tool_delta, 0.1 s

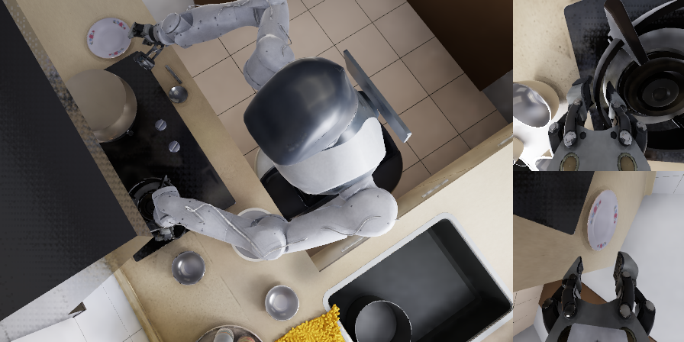R -446 1295 770, -77 58 25, -56 -81 17, 58. L -332 1352 54, -30 92 -27, -39 14 91, 23. Camera 1574, 0 98 20, 100 0 0

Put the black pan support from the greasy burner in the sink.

R500500500500500500501 L499500501500500500477
